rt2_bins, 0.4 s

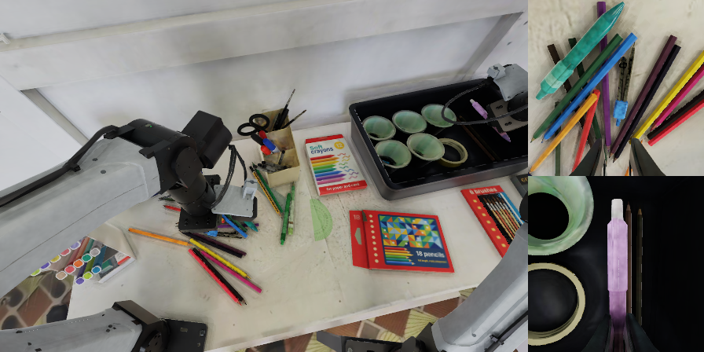R 514 -489 123, 47 -15 -87, 31 -90 32, 10. L 224 141 104, 4 -4 -100, -99 -12 -3, 18. Camera 58 -1 567, 51 9 -86, 10 -99 -4

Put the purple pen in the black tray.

0 135 109 100 130 132 124 255 126 121 102 132 132 111 210
